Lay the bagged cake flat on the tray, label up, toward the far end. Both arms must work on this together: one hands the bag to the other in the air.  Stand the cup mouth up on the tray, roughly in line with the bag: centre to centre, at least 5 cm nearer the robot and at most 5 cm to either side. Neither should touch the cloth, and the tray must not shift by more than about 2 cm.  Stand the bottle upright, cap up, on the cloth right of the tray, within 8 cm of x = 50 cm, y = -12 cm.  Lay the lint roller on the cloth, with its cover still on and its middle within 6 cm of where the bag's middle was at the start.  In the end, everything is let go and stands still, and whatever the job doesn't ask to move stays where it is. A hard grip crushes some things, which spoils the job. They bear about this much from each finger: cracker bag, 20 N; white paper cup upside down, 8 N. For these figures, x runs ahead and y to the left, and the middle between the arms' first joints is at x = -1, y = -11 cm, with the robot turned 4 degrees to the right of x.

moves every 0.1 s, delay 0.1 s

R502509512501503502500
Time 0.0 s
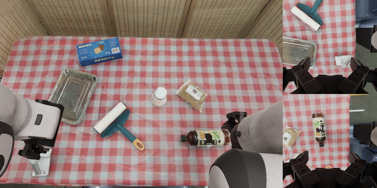C570 R559638264500600501491501400085e551556145 L436642272499600499489499401085e425556155

R504518524501507503500
R506527534501510505500
R505527529499509505500
R504531532498510506500
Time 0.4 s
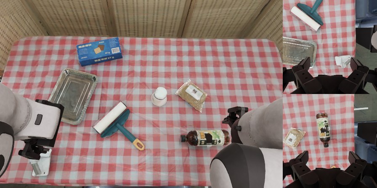C570 R561640269499600504487504401085e551555148 L436642272499600499489499401085e425556155

R504531536498512506500
R504531542499513507500
R503525534499510506500
R504526535499510506500
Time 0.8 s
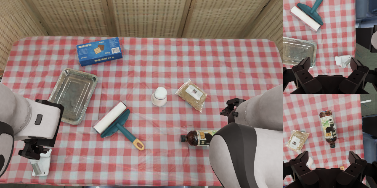C570 R562648277495600505478504402085e552550160 L436642272499600499489499401085e425556155

R504528538499512506500
R505530542500513506500
R504525534499510505500
R505527535499511505500
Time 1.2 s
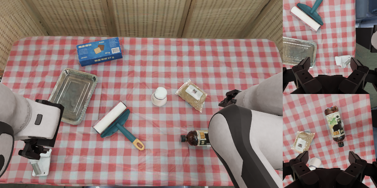C570 R564655287491599507469504405085e553548172 L436642272499600499489499401085e425556155

R505529538500512506500
R505531542501513507500
R505526534500510505500
R505528535499510505500
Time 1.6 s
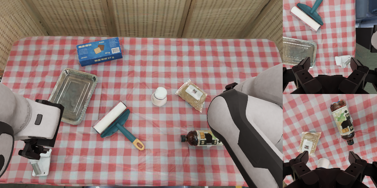C570 R565662296488599510460504408085e555548185 L436642272499600499489499401085e425556155

R505530538500511505500
R505532543500513506500
R504527535500510505500
R504530535500511505500
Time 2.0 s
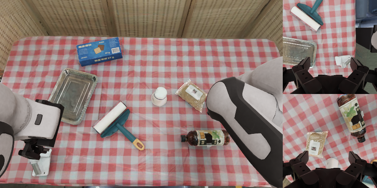C570 R567668305484598512452503412085e556549197 L436642272499600499489499401085e425556155

R504533537500511505500
R504534538501512506500
R503530532500510505500
R501531526500507503500
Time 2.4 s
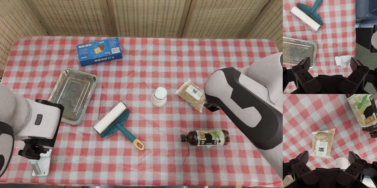C570 R568676314481597515444501417085e557552208 L436642272499600499489499401085e425556155

R499529520500504502500
R497527516500503502500
R495524513
R495521512
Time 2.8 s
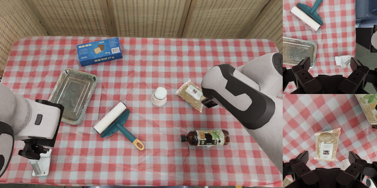C570 R569683318481597515440500420085e557555216 L436642272499600499489499401085e425556155

R496519511
R496517510
R496516510
R497516509
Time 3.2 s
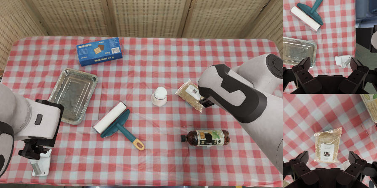C570 R568687320481597515439500421085e557557219 L436642272499600499489499401085e425556155

R497516509
R497514508
R498511507
R498509507
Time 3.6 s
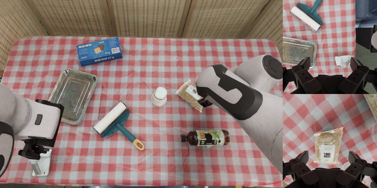C570 R567689320481597514439500421085e557558221 L436642272499600499489499401085e425556155

R498507506
R498506506
R498507506
R499507505
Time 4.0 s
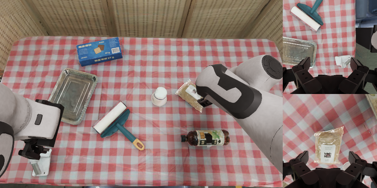C570 R567690321480597515439500421085e557558222 L436642272499600499489499401085e425556155

R500506504
R501503502
hold
hold
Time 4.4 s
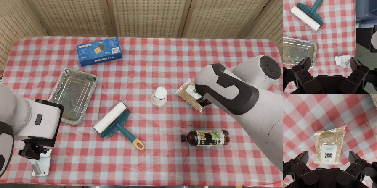C570 R567692322480597515440500420085e558560224 L436642272499600499489499401085e425556155

R500497499
R499498499
R499498498
R499498498
R499498498
R499498498
R499498498
R499498498
R496512501500503500500
R492527503500505500500
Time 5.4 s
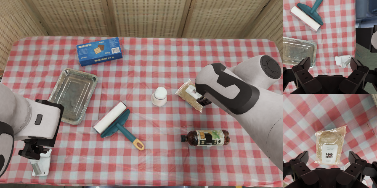C570 R567692323479597515439500421085e558560224 L436642272499600499489499401085e425556155

R492532504500505500500
R491542505499505499500
R492548507499504499500
R494545509499503499500
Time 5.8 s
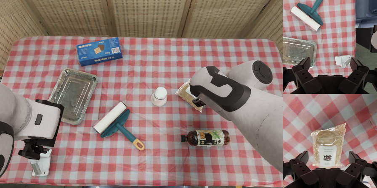C570 R564698323479596517436500423085e557562228 L436642272499600499489499401085e425556155

R495540511
R498528511
R500517511
R501509508
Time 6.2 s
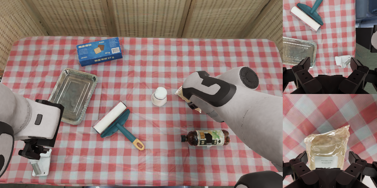C570 R562708323480597516434499425085e557567234 L436642272499600499489499401085e425556155

R501505507
R501504506501500500484
R501505505501500500484
R501505504500500500485
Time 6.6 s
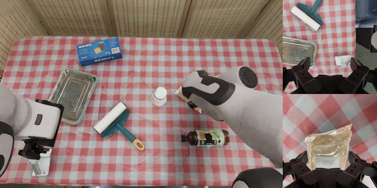C570 R562709324480597517434499425077e557568235 L436642272499600499489499401085e425556155

R501506503
R500506502
R500506501
R500505500
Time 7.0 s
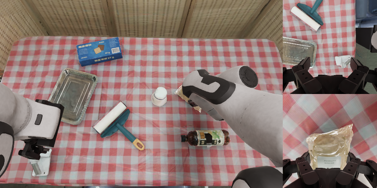C570 R562709325480596517434500425069e558568235 L436642272499600499489499401085e425556155

R500505500
R500504500
R500503499
hold
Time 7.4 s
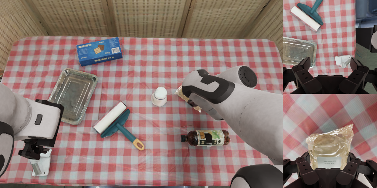C570 R562710326480597517434499425069e558569236 L436642272499600499489499401085e425556155

hold
R500491499
R501482499
R501467499
R500452499
R500439497
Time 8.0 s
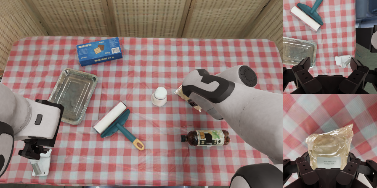C570 R563709326480596517434500424069e558568236 L436642272499600499489499401085e425556155

R499442494
R496438491
R494437487
R493435485
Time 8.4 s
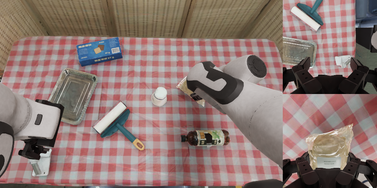C570 R563697329479596518435500424069e557564230 L436642272499600499489499401085e425556155

R494446483
R486451481499496501500
R479457478499490503500
R471466476500483505500
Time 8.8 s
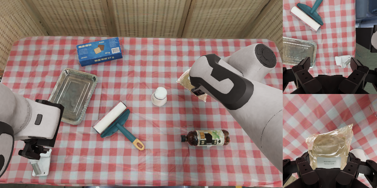C570 R560685330477596517437499423069e556560224 L436642272499600499489499401085e425556155

R466471476501478507500
R465477477501479508500 L513502508500497498500
R467481479501481508500 L526503516501495496500
R470482481502483508500 L538505524501492494500
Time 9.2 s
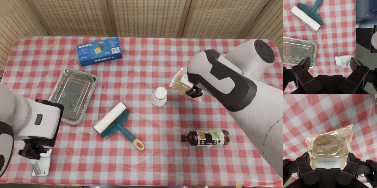C570 R551682326469594512454496411069e555558221 L437642273500600500490500401085e425556156

R479482485502488506500 L534506521499494495500
R480482486501488506500 L537509524498494494500
R478483486501487506500 L540510526498493493500
R474483486501485507500 L544510530498491492500
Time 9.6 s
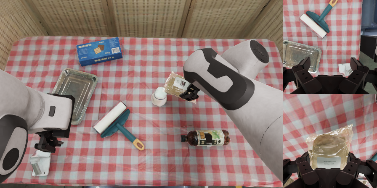C570 R544682324463593508467495406069e555558221 L445642278505600502496502400085e426554160

R480484489501489506500 L536509524498493494500
R479485490501488507500 L537509525498493494500
R478486490501487507500 L540508526499492493500
R475488490501485508500 L545508529499491492500
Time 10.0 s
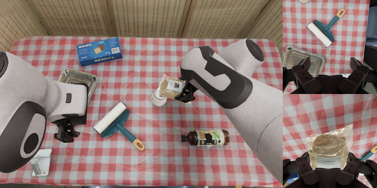C570 R537681322458590504481495402069e554558221 L455644284511599503503503400085e427551168

R480489492501489506500 L536508522499493494500
R479490492501488506500 L537509523498493494500
R477490492501487507500 L540509525498492493500
R474490491500485508500 L545509529499491492500
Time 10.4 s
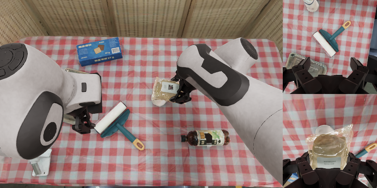C570 R530681320453588499494496400069e554559223 L465645290516599505511503401085e428549176

R481490493500488506500 L536508524499494494500
R480490493500488506500 L538510524499494494500
R479490493501487506500 L540510526499492493500
R475489491501485507500 L545510529499491492500
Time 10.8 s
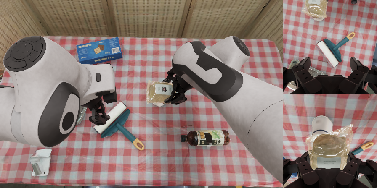C570 R524681319449586493508496400069e554560225 L475646297521597507517503402085e430548183

R480489492500489506500 L537509523498493494500
R479489492500488507500 L538511523498493494500
R478489492500487507500 L540513525499492493500
R477489492500485507500 L543514527499491492500
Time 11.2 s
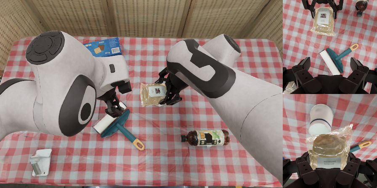C570 R517682317446583487521498402069e553562227 L484647303526596509525503403085e432548191

R481489493500488506500 L536513522499493493500
R489489494500493504500 L530518517499495495500
R496489495500496502500 L524521514499497496500
R500488494 L520522511499497497500
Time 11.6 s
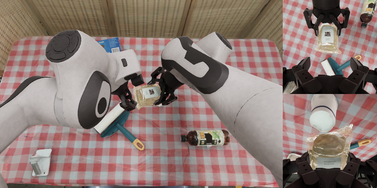C570 R512682317444581482531500405069e553563230 L493651308530595511530502405085e434548198

R501487494 L518521509498498498500
R501487494 L516519507498498498500
R501487494 L515515507499498498500
R501487494 L514514507
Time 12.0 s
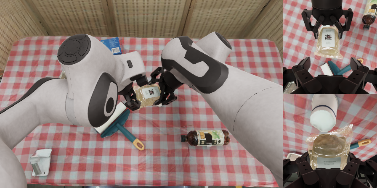C570 R511682317443580481532500405069e553564230 L496656310530595511531501405085e436549203

R501489495 L514513506
R501491495 L514512506
R501494495 L514512506499499498500
R501497495 L512510505499499498500
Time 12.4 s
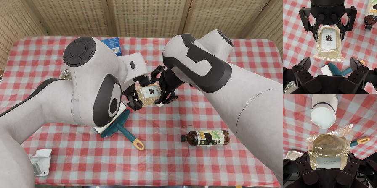C570 R511679317443580480533500405069e553563229 L497658311530595512532502405085e436549205

R502500495 L511508504499499498500
R502502496 L509507504499499498500
R501503497 L509505503499499498500
R501502499 L509505503499499498500
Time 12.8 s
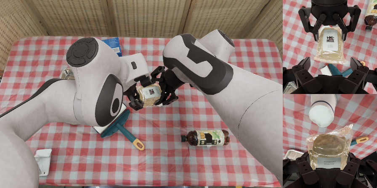C570 R511679315443580480533500406069e553562228 L498659311531594511531501405085e437549207

R501501501 L508505503
R501501502 L505504503
R501500502 L503503502
R501500502
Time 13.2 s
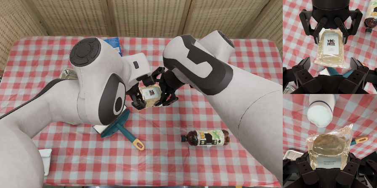C570 R512679315443580480533500406069e553562228 L500661312532594511532500405085e437550209

R501501502
R500501502 L499498499
L499498499
L499498498
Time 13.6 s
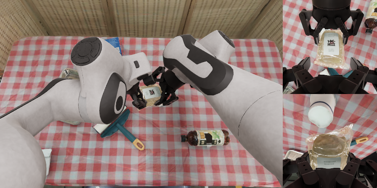C570 R512679315443580480533500405069e553562228 L501661312532594511532500405085e438550210

L498498498
L498498498
L498498498
L498498498
L498498498
L502511499501500498500
L505522500501500496500
L505528501502500496500
L505534501
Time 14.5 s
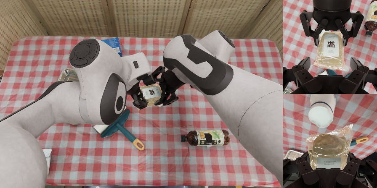C570 R512679315443580481532500405069e553562228 L502662312535593512534499406085e438550210

L506533502
L507529502
L507524503501502499500
L505519503
